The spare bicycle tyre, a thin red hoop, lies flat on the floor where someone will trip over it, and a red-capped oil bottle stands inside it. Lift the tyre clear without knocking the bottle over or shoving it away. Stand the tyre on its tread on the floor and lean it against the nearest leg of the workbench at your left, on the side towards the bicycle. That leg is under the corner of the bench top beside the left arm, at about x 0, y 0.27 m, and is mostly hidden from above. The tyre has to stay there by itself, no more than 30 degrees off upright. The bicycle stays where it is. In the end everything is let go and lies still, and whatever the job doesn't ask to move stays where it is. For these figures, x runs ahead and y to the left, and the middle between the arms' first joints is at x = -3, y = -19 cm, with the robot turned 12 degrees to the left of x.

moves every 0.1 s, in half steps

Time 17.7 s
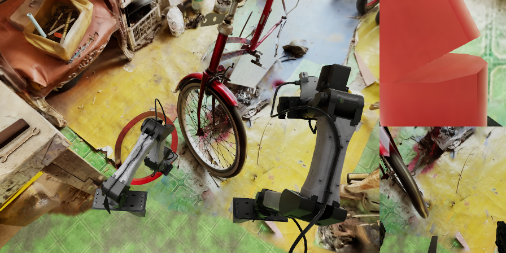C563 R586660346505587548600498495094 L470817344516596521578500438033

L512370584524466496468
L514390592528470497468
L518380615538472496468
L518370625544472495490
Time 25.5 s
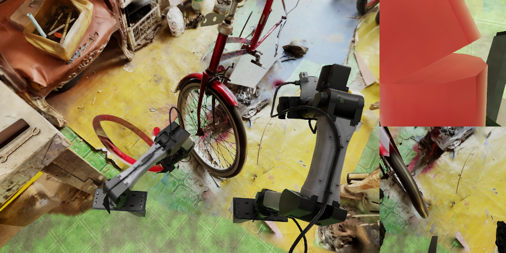C563 R586660346505587548600498495094 L454806336423558472554535424033

L470482376484476548490
L459468385484474550490
L450460389485474552490
L443452391485474554490
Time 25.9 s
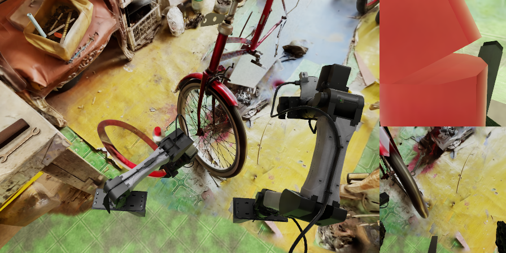C563 R586660346505587548600498495094 L459814331425560473555535424033

L439448392483474554490
L437446393481474555490
L437446393481474553490
L434446391479474553490
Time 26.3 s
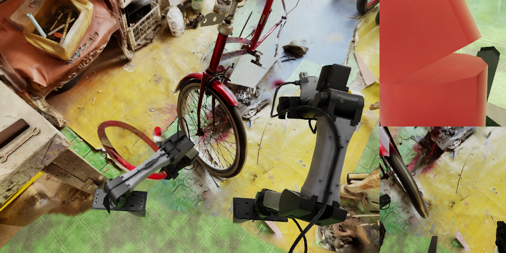C563 R586660346505587548600498495094 L460817330425561475555537425033

L432446390477474554490
L432444390477474554490
L430438392474474552490
L429432395472474553490
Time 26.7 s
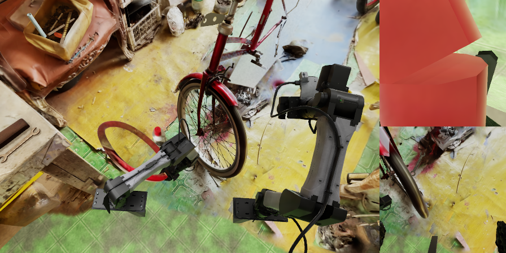C563 R586660346505587548600498495094 L460819329425561476555539427033

L429430395472474551490
L429430395472474551490
L427430395472474553490
L428428397470474551490
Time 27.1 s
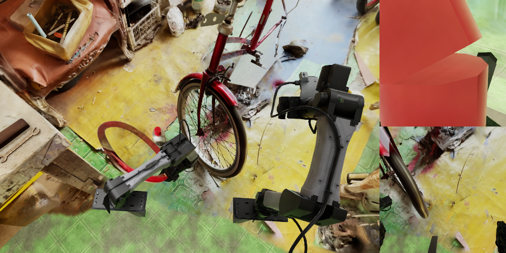C563 R586660346505587548600498495094 L459820327424561476555541427032

L431422402470474551490
L440416414469474547490
L453410430470478543490
L460406442471480541490
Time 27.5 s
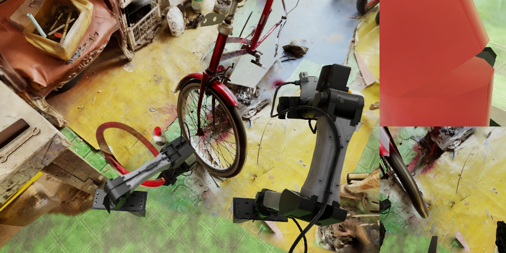C563 R586660346505587548600498495094 L456821322423557471558542430032

L462408450471486539490
L463412460474492536490
L462420473476500533490
L467426484481504530490
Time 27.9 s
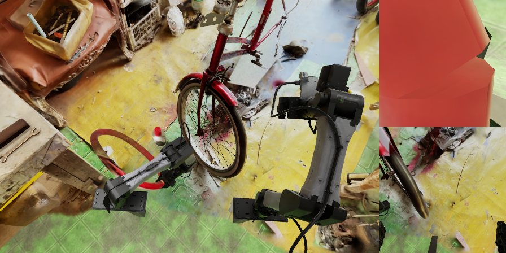C563 R586660346505587548600498495094 L455818316423551461561540432032

L472434497484506527490
L479444506490508523490
L482452509492508519490
L484460508494508516490
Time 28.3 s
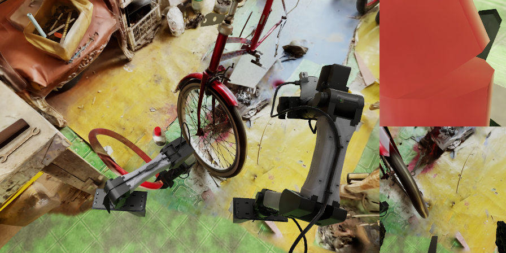C563 R586660346505587548600498495094 L452814315420544460558541430032

L488468509497508513490
L494472508497504511490
L494472502494502510490
L495474497494500508490
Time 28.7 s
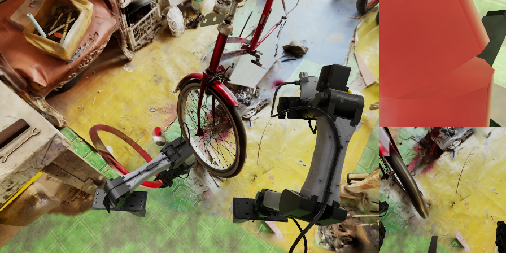C563 R586660346505587548600498495094 L451813316418543463555543428032

L497476497494498508490
L497476495494498508490
L498476494494498508490
L498476494493498506490
L498476494491500506490
